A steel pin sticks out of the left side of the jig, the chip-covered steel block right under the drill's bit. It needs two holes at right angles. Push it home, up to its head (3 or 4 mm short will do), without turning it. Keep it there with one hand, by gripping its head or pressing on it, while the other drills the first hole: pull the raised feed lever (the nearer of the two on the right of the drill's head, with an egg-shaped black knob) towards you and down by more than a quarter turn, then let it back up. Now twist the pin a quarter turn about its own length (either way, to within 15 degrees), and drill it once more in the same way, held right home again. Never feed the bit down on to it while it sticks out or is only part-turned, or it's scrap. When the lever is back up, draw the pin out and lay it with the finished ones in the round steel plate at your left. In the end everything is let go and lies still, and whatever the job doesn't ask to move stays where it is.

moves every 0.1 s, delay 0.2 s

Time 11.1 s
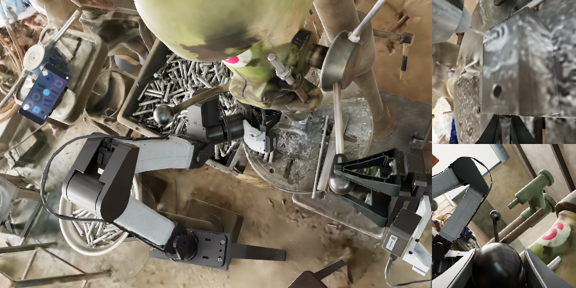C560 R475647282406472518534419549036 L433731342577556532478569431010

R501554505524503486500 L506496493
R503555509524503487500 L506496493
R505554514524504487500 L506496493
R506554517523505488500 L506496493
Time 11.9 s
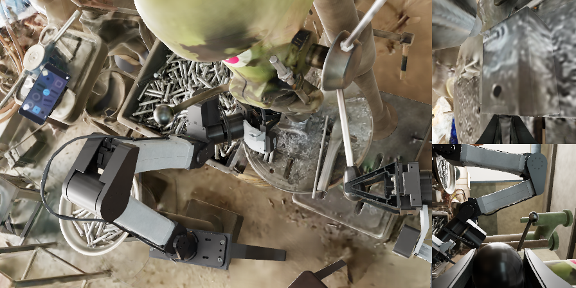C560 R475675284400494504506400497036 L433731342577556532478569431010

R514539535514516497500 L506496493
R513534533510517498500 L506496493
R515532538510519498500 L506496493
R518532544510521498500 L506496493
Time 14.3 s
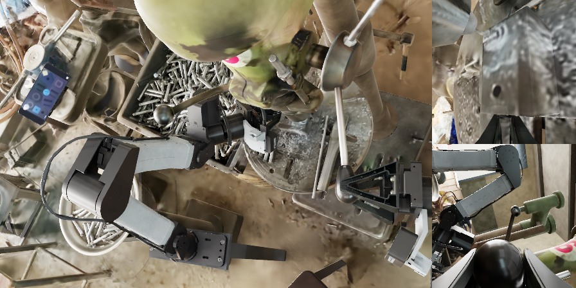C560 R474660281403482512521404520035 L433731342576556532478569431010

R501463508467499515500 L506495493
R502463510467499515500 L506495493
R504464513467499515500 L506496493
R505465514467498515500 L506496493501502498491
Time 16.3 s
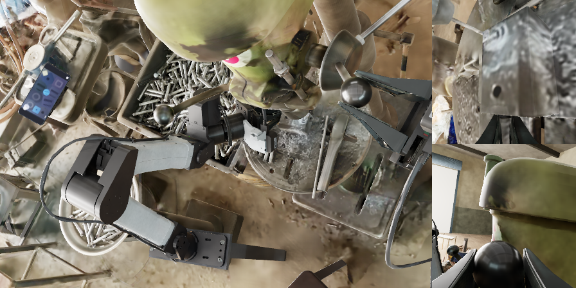C560 R486617302421460546555484582035 L433731342575559531478566428010

R501497503491497506500 L507495496478505499491
R501497503491497506500 L507495498478504498491
R501497503491497506500 L508495498477504497491
R501497503492498506500 L508495498477503496491
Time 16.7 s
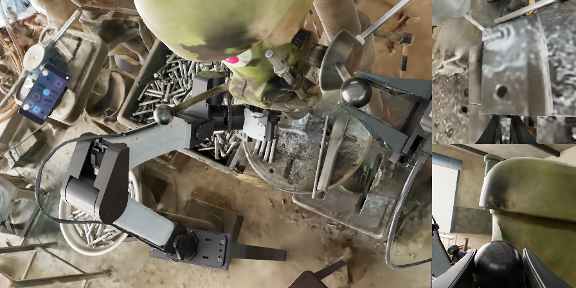C560 R486617302421460546555485582035 L433731341569571514473543414010

R500498503493498505500 L508495499476503496491
R500498503494498504500 L508495499476502495491
R500498503494498504500 L509495501476502495491
R500498503494498504500 L509495501477501495491
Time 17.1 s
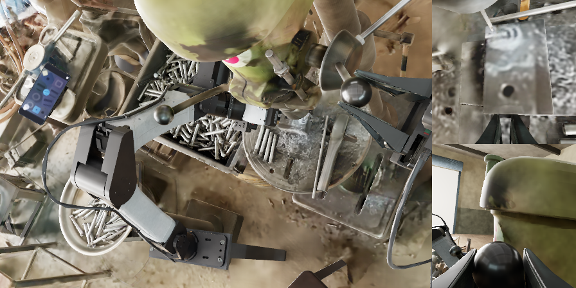C560 R486617302421460546554487583035 L433732341565576494471518406010

R500498503494498504500 L509495501477501495491
R500498502494498504500 L509495502477500495491
R500498503494498504500 L509496502477499495491
R500498503494498504500 L509496502476498494491
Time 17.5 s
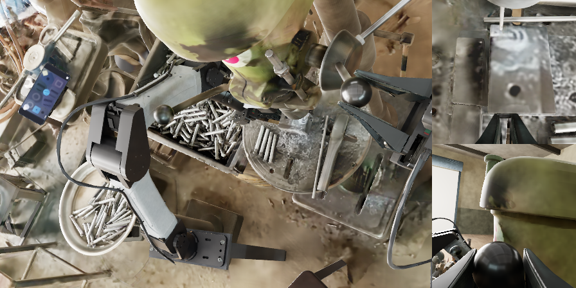C560 R486617302421460546554487583035 L433732341561575474471491405010

R500498503494498504500 L509497503475497494491
R500498503494498504500 L510497503475495494491
R500498503494498504500 L509498503475494494491
R500498503494498504500 L509498503475494495491
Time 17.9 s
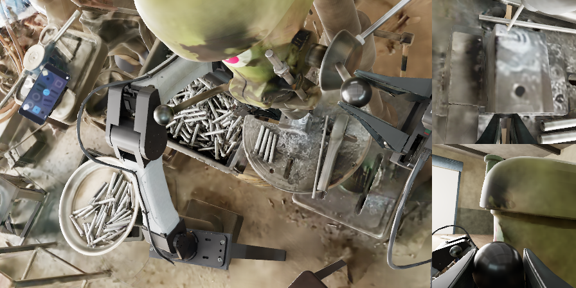C560 R486617302421460546554487583035 L433732340556571458472469409010

R500498503494498504500 L509499503474493495491
R500498503494498504500 L510499504475493495491
R500498503494498504500 L510499504482493494491
R500498503494498504500 L510499504489493493491
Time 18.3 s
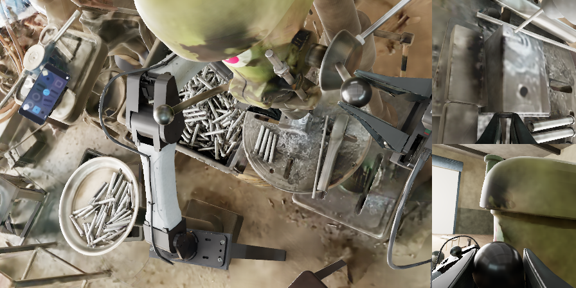C560 R486617302421460546554487583035 L432732340553559440476442422010

R500498503494498504500 L509499504494493493491
R500498503494498504500 L509499504495493493491
R500498503494498504500 L509499504495493493491
R500498503494498504500 L510499504495493493491
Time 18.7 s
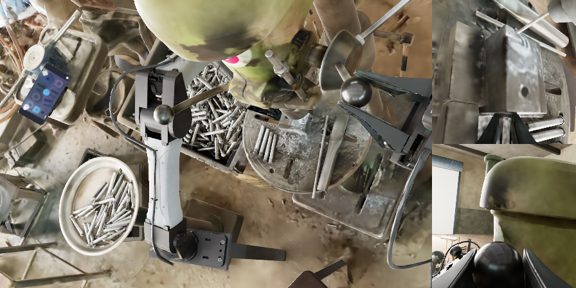C560 R486617302421460546554487583035 L432732340553555435477436427010

R500498503494498504500 L509499504495493493491
R500498503494498504500 L509499504495493493491
R494506491502498500500 L509499504495493493491
R489514480509498496500 L509499504495493493491
R489515481508498496500 L509499504495493493491
R485525478514498492500 L509499504495493493491
R483531472519497489500 L509499504495493493491
R481539469523497486500 L509499504495493493491
R481543469525497484500 L509499504496494493491
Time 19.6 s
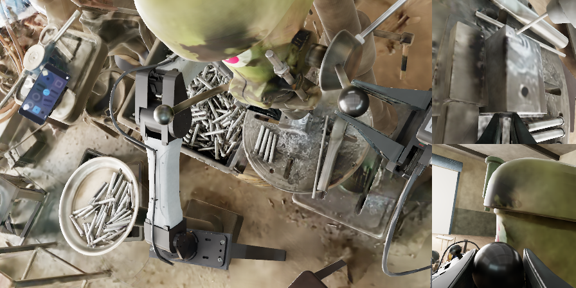C560 R484619299421458544556480581035 L432732340553554435477435427010

R481548471525497483500 L509499504496494493491
R482551473526497482500 L509499504496494493491
R484554476527498482500 L509499504496494493491
R486555477527498482500 L509499504496494494491
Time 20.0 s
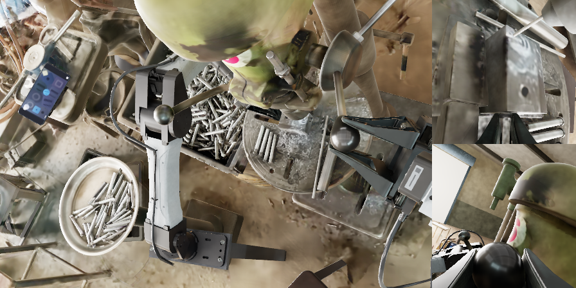C560 R480627291416459535552456573035 L432732340554554435477435427010

R488557480528498481500 L509499504496494494491
R489559483528498481500 L509499504496494494491
R491561487528499481500 L509499504496494494491
R493563491528500481500 L509499504496494494491
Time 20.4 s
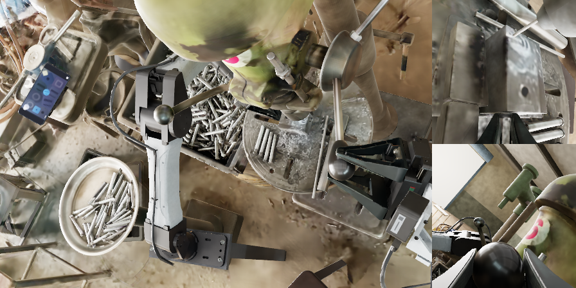C560 R477637285411463526545435561035 L432732340554554435477435427010

R495565496528501482500 L509499504496494494491
R497566500528501482500 L509499504496494494491
R499566504527501482500 L509499504497494494491
R501565508526503483500 L509499504497494494491
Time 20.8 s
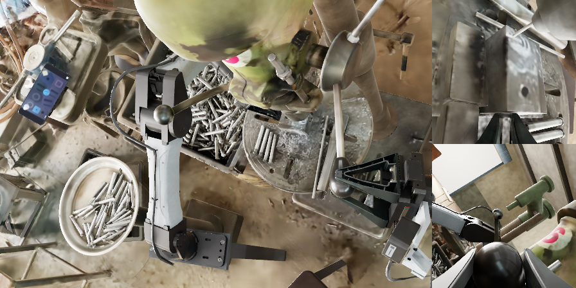C560 R474651281405473516531413539035 L432732340554553435478435427010

R504565513525504484500 L509499504496494494491
R506564518525505486500 L509499504496494494491
R509562524524506488500 L509499504497494494491
R512560528522509490500 L509499504497494494491
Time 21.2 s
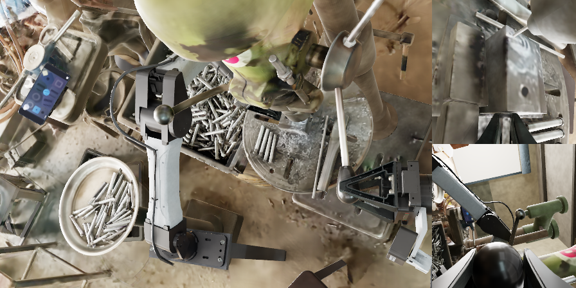C560 R474664281402485508516403516035 L432732340554553435478435427010

R511547526515511493500 L509499503497494494491
R513543531515514495500 L509499503496494494491
R516543537516517496500 L509499503496494494491
R515538535513518497500 L509499504497494494491
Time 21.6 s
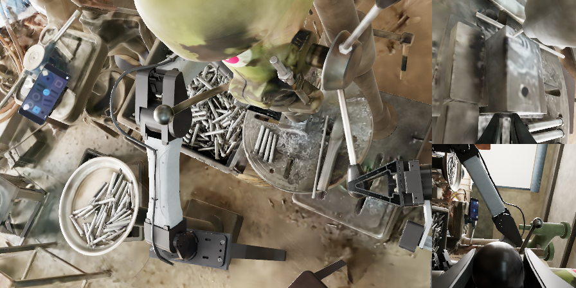C560 R476679285400497500503401487035 L432732340554553435478435428010

R517535539514521498500 L509499504497494494491
R519534545514522498500 L509499503497494494491
R518529541512522498500 L509499503497494494491
R514519533506520499500 L509499503496494494491
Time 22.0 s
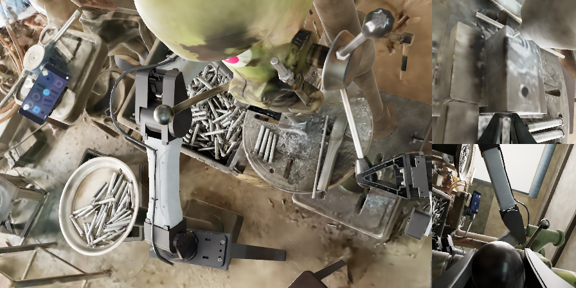C560 R479689292400499502500405469036 L432732340554553435478435428010

R510511525501518500500 L509498503496494494491
R503499509490514502500 L509499503497494494491
R496489496481511503500 L509499504497494494491
R492477486474509505500 L509499503496494494491
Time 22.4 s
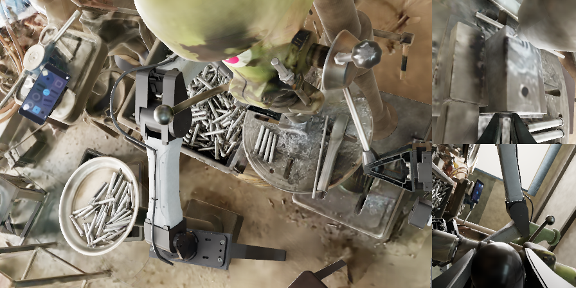C560 R481693296400500506498408460036 L432732340554553435478435428010

R491471484473508506500 L509499503496494494491
R492468485471508507500 L509499504497494494491
R492466487470509509500 L509499504497494494491
R494466490471508510500 L509499504497494494491
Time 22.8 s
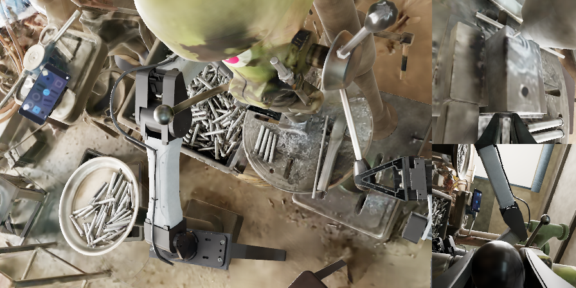C560 R478684288400498504501402481036 L432732340554553435478435428010

R495466493471506511500 L509499503497494494491
R496466496471504512500 L509499503497494494491
R497465498472503512500 L509499503496494494491
R499464499473503513500 L509498503496494494491
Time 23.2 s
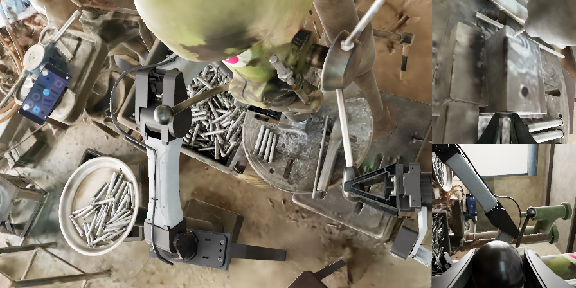C560 R475672283401491509510401504036 L432732340554553435478435428010

R500463501473502513500 L509499503497494494491
R501464503474502513500 L509499504497494494491
R502465505474501513500 L509499503497494494491
R503465507475501513500 L509499503496494494491
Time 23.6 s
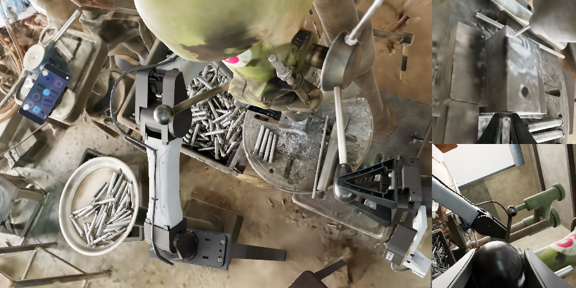C560 R474656281403479514525409533036 L432732340554553435478435428010

R504466509475501513500 L509498503496494494491
R505467511475501513500 L509499503497494494491
R506467513475500513500 L509499504497494494491
R507469515475500513500 L509499503497494494491
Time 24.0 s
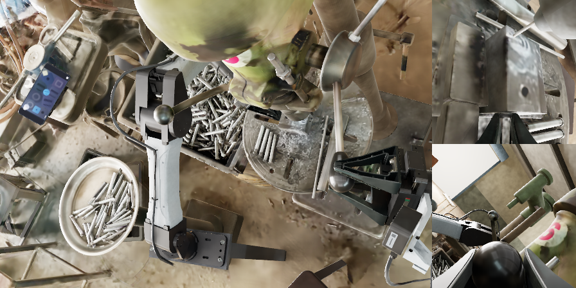C560 R475643284407470521537424554036 L432732340554553435478435428010

R508470516475499513500 L509499503497494494491
R509472518475499513500 L509498503496494494491
R510473519475498513500 L509498503496494494491
R511474521475498513500 L509499503497494494491
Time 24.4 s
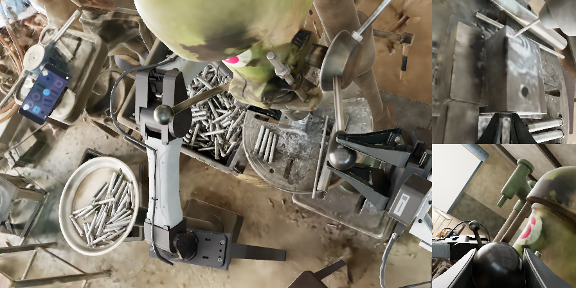C560 R478631289413462531548447570035 L432732340554553435478435428010

R512476523475498513500 L509499504497494494491
R513477526475498513500 L509499503497494494491
R515478528475497513500 L509499503497495494491
R510486519483497509500 L509498503496495494491
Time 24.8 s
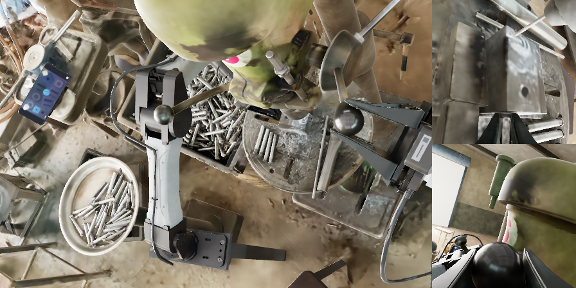C560 R483621297419459541554473580035 L432732340555553435478435428010

R504495507491497505500 L509499503497494494491
R501498501495498503500 L509499504497494494491
R502498502496499503500 L509499503497495494491
R502498502496499503500 L509499503497495494491
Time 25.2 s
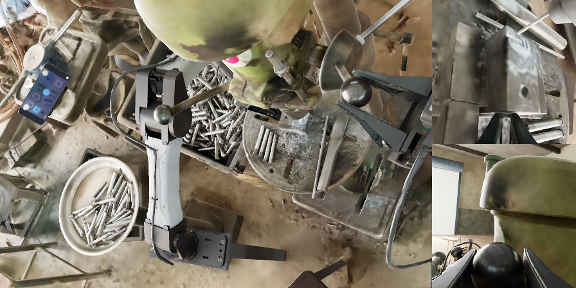C560 R485617303421460546554489584035 L432732340555553435478435428010

R502498502496499503500 L509499504497495494491
R502498502496499503500 L509499504497495494491
R501498501497500503500 L509499504497495494491
R501499501497500503500 L509499504497495494491
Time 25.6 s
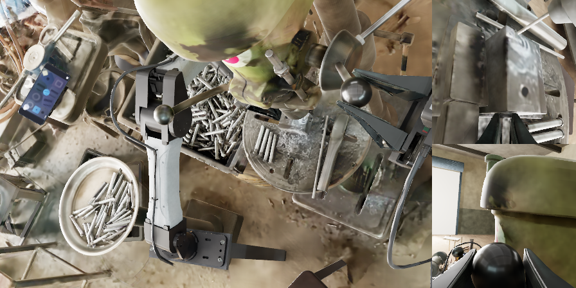C560 R485617303420460546553489584036 L432732340555553435478435428010

R501499501 L509499504497495494491
R501499501 L509499504497495494491
R501499501499501502535 L504500502501495493491
R501499501499501501535 L498501501505495492491
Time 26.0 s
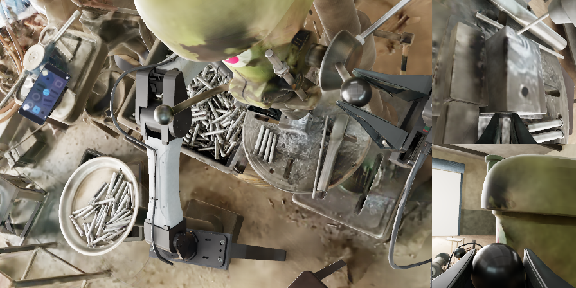C560 R485617303420460545552492585036 L432732340555553435478434428010

R502500502503503499518 L489501502512495490491
R502502502506505497500 L481501504518497490491
R501502502507505496500 L469500507521500492491
R501503501507504496500 L456499511523500494491
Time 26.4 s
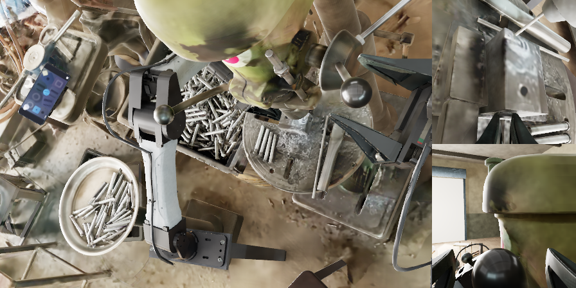C560 R485616303421459546550501587070 L433732340561553441476442422010

R500503501506503496500 L443498516524501496491
R500503501505503497500 L435496519525500497491
R500503501503502497500 L450495514522502498491
R500503501 L458486510521503498491
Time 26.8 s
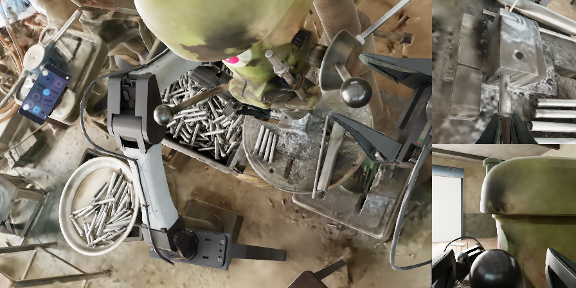C560 R486616303421459546552497585070 L423732343569556454473461412010

R500503501 L460478510521503499491
R500503501 L462475509519502499491
R500503501 L459476505513496502491
R500503501 L457478499507490504491
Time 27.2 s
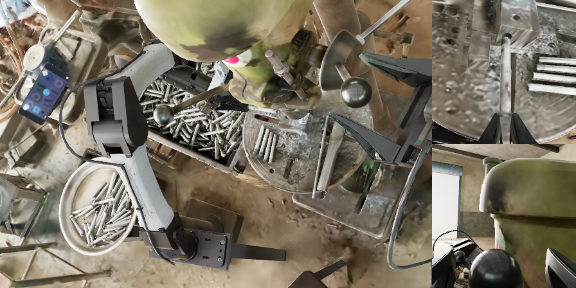C560 R486616303421459546553493584070 L413730348572560464472478407010

R499503500 L460482497503488505491
R499502500 L457484495502486505491
R499502500 L455486493501484506491
L457489492500484506491
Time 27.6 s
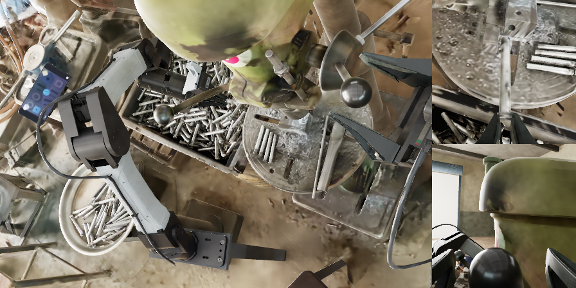C560 R486616303421459546553494584070 L401721351576562479482489402010

L455489490500483506491
L455490487499483506491
L455492486499483506491
L454493485499483506491
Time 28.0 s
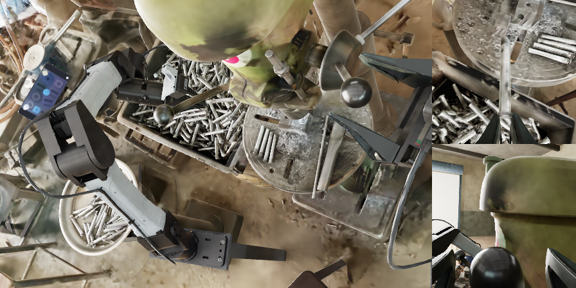C560 R485616303421460546553494585070 L391717350577563492497490400010

L454494483499483506491
L454495482499484506491
L454496481499484506491
L454497479498484506491
